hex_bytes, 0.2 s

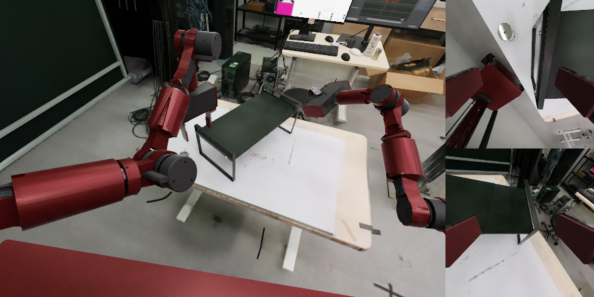R 320 498 708, -43 56 71, 74 -24 63, 92. L -87 503 539, 4 100 -5, 76 0 65, 91. Base. Head 8 48. Camera 737, 0 74 67, 100 0 0

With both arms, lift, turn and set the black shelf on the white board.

8008008008008008000118008008008008008000188667B2813800800
